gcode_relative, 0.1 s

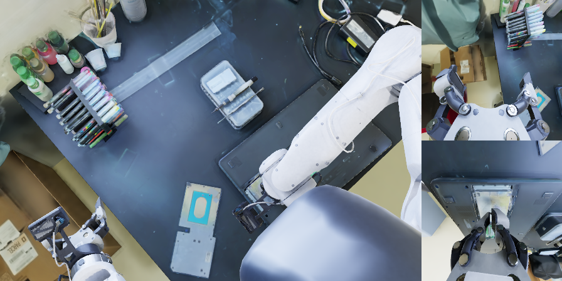R 216 -144 50, 1 1 -100, 100 -3 1, 3. L 457 241 217, 80 -12 -59, -14 -99 1, 121. Camera 221 56 1264, 15 -14 -98, -67 -74 0

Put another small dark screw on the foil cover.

T1 G91 G1 X0.6 Y0.9 Z-3.9 A0.0 B0.0 C0.0 S0.0
